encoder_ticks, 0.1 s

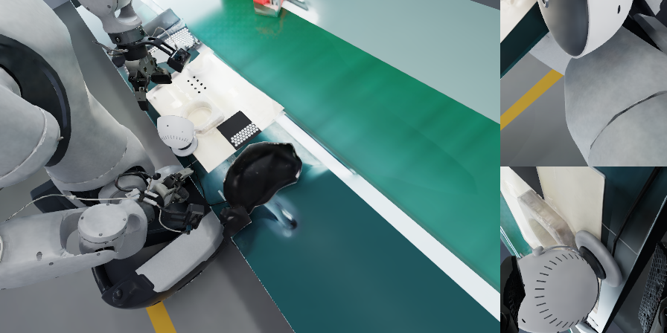R joints -168 -90 108 -138 12 5 31, 111 -225 78, 69 33 -64, -68 -1 -73, 73. L joints -40 -79 33 -121 -68 25 -32, 187 -22 200, -22 -19 -96, -62 -73 29, 120. Camera 187 -578 625, 14 43 -89, 78 -60 -16
139,1021,3275,479,2179,2101,2398,73,1588,1144,2428,675,1270,2336,1680,120

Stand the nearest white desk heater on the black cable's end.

140,1012,3280,478,2179,2098,2414,74,1588,1144,2428,675,1270,2336,1680,121
